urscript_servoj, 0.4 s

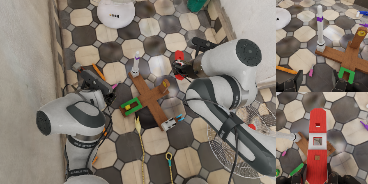R joints 14 -13 -12 -133 2 136 25, 544 -179 334, 28 8 -96, -38 -90 -18, 40. L joints 13 -6 -13 -139 -67 145 102, 563 133 271, 45 -51 -73, -75 -66 0, 60. Camera 308 115 1003, 27 -14 -95, -21 -97 8
servoj([0.2484, -0.2289, -0.2117, -2.3161, 0.0357, 2.3704, 0.4276]) # right
rq_move(140) # right
servoj([0.2189, -0.1132, -0.2248, -2.4345, -1.1758, 2.5304, 1.7753]) # left
rq_move(85) # left

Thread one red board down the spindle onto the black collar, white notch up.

servoj([0.3274, -0.1319, -0.1930, -2.2775, 0.0735, 2.5394, 0.1795]) # right
rq_move(253) # right
rq_move(83) # left
